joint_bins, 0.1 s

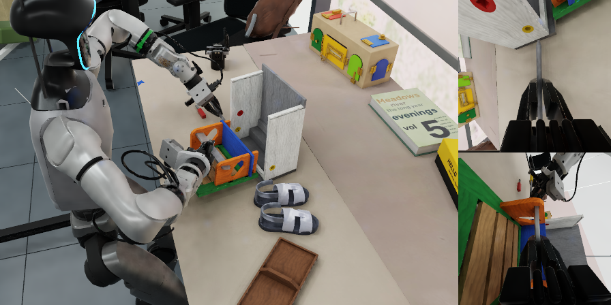R joints -54 -61 83 -18 -16 -1 -17, 274 17 91, 43 88 -21, 29 9 95, 6. L joints -74 82 -96 -7 -33 11 -16, 332 200 50, 55 -29 -78, -83 -15 -53, 8. Camera 159 -756 767, 16 73 -67, 98 -21 0

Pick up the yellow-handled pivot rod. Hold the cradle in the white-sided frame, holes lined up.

128 128 128 129 128 128 128 0 130 126 129 128 125 132 136 0
